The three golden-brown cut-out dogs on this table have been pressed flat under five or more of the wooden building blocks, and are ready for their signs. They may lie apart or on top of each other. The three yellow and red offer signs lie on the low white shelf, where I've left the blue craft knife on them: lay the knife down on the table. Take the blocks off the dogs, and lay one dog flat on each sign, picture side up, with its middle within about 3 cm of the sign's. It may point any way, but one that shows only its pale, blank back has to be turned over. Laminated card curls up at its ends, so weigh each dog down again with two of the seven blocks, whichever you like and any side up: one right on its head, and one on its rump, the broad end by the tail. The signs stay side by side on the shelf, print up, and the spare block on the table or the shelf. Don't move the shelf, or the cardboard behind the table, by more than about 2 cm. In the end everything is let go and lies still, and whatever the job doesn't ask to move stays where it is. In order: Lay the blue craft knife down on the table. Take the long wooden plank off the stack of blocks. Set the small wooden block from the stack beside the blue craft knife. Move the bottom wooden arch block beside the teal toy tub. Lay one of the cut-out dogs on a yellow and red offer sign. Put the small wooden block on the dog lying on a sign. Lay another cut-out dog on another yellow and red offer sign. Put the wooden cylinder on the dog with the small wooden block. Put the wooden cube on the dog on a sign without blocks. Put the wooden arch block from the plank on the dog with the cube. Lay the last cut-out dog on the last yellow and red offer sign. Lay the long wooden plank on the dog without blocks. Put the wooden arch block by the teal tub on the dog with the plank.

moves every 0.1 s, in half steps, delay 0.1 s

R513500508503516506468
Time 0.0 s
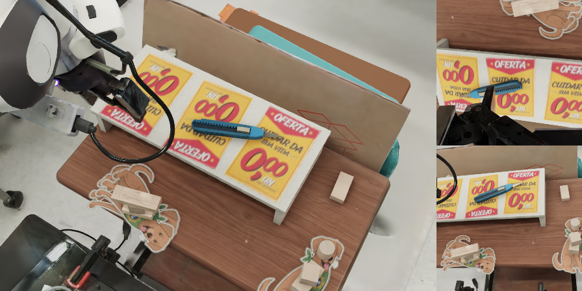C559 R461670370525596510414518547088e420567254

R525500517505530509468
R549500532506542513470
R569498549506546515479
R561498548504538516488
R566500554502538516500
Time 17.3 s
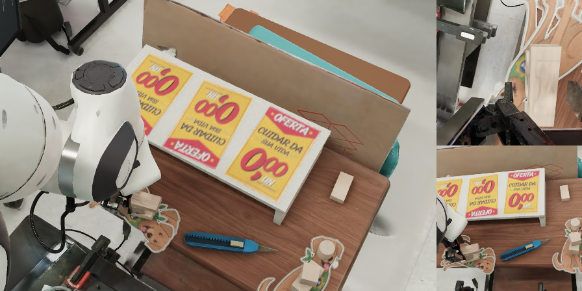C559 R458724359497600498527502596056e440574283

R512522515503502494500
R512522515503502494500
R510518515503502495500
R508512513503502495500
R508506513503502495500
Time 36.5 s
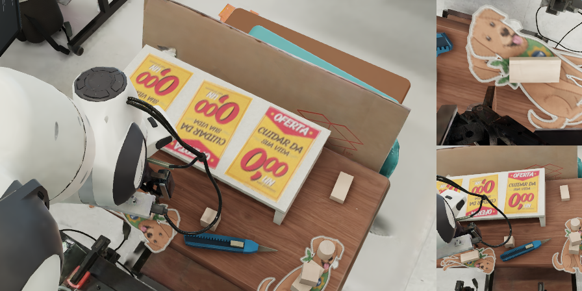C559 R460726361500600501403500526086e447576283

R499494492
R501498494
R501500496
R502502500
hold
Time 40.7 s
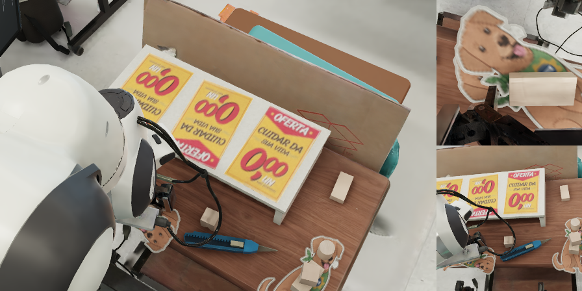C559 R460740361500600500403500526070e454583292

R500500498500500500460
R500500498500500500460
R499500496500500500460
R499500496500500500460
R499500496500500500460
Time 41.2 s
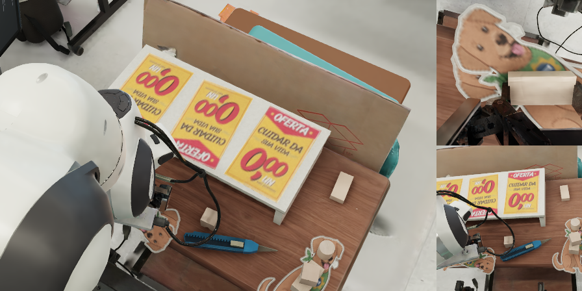C559 R460740361500600500403500526060e453583292

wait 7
R499476496
R499454496
R510408497
R520366495
R557352490
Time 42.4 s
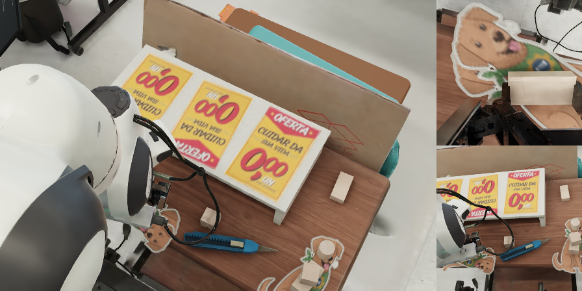C559 R460733362499600502404499527060e451580288

R587354484
R600392478
R598432481
R593460489495498505490
R564480499495498507490
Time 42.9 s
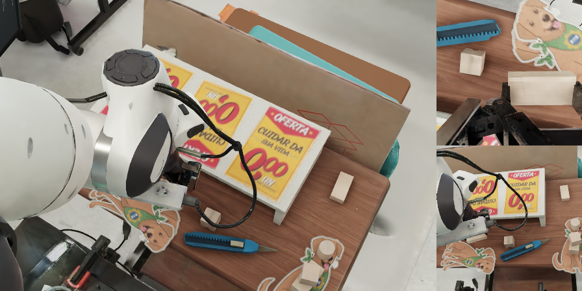C559 R478715359503600501404503527060e445573277

R565488505497498508490
R570492511497496508490
R582494511497496508490
R568496513497496508490
R575498514497496508490
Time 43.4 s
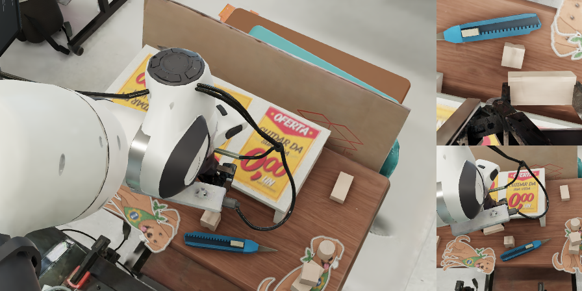C559 R492714358503600501404503528060e449574276

R579498514497496508490
R591496514497496506490
R575496514497496506490
R579498514497496506490
R582498511497494506490
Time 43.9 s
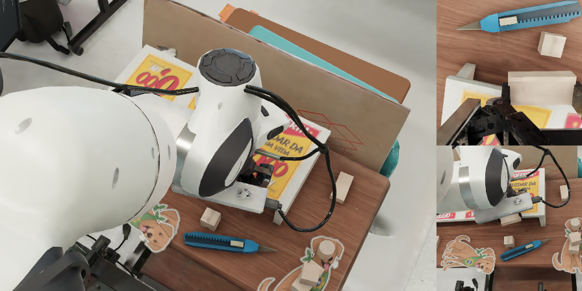C559 R507714358502600501404502528060e456577277

R594498511497494505490
R580498511497494505490
R582498511497496506490
R584498511497494506490
R596496511497494506490
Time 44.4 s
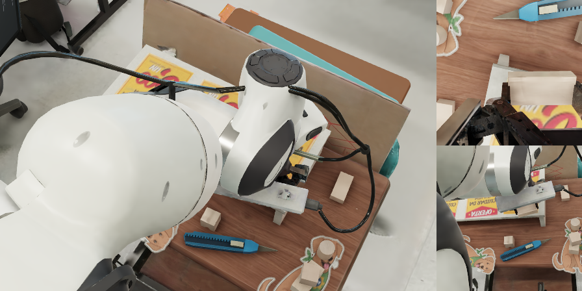C559 R522714357502600501404502528060e463581279

R580498511499494506490
R584498513499496506490
R586500512499496506490
R596498511497494506490
R578498512497494506490
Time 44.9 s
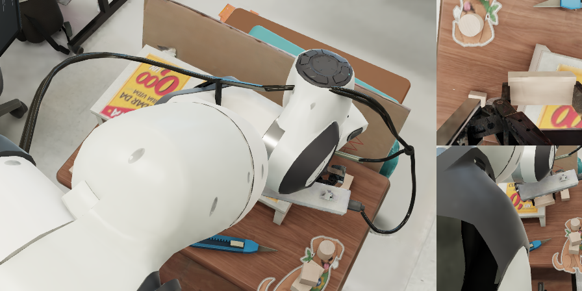C559 R535714357502600501404502528060e469585280

R581510513499494506490
R584520513499494506490
R592528512499494506490
R576524512499496506490
R566542511499496506490
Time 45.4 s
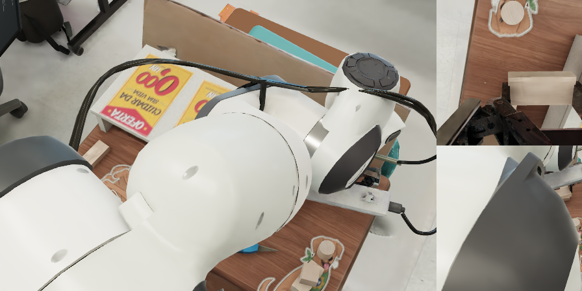C559 R550717357502600500404502528060e476592282

R556560513499496506490
R552572513499494506490
R542560514499494504490
R534558515501496504490
R525552519
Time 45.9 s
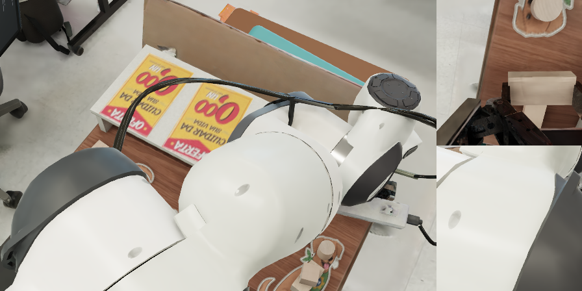C559 R556728356501600499404501528060e483601284

R521546519
R519542520
R519536520
R517526520
R517520520
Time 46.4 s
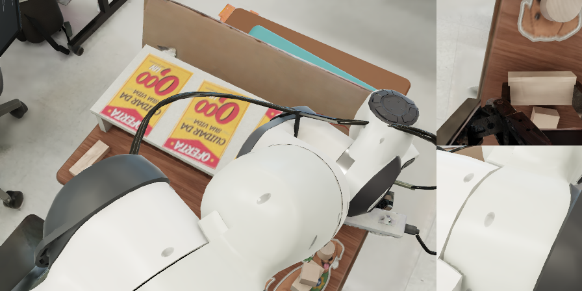C559 R557737356500600499404500528060e486607286

R517516518
R517516518
R514518516
R514518516
R514514516
